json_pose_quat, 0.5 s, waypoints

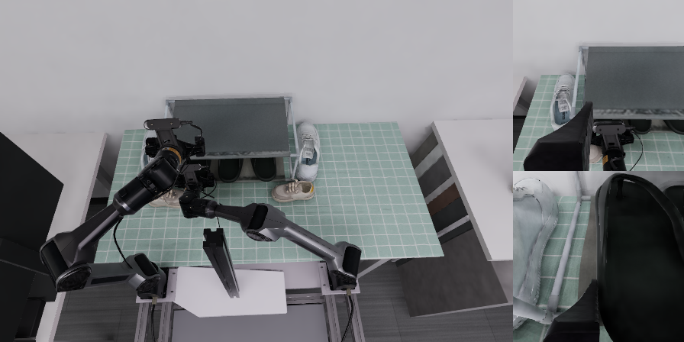R 383 187 40, 82 5 -56, 3 -100 -3, 90. L 306 174 368, 82 1 -58, 1 -100 -1, 99. Camera -187 -15 1040, 50 -3 -87, -4 -100 1
{"right": {"position": [0.383, 0.187, 0.040], "rotation": [0.022, -0.884, -0.007, -0.467], "gripper": 0.090}, "left": {"position": [0.306, 0.174, 0.368], "rotation": [0.004, -0.888, -0.002, -0.459], "gripper": 0.099}}

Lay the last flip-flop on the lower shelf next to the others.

{"right": {"position": [0.397, 0.181, 0.026], "rotation": [0.011, -0.884, -0.009, -0.467], "gripper": 0.050}, "left": {"gripper": 0.100}}
